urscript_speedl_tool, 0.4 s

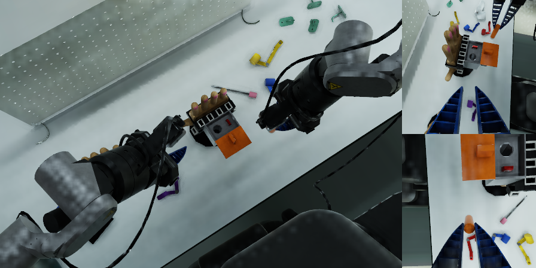R 184 888 206, -26 95 -18, -51 2 86, 18. L -50 800 133, 50 77 39, 69 -8 -72, 19. Camera 1055, 0 98 20, 100 0 0

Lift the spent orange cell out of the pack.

speedl(in_tool([-0.099, -0.058, 0.141, 0.07, -0.03, -0.39]), a=5) # right
rq_move(245) # right
speedl(in_tool([0.114, 0.032, 0.219, 0.08, -0.83, 0.35]), a=5) # left
rq_move(203) # left
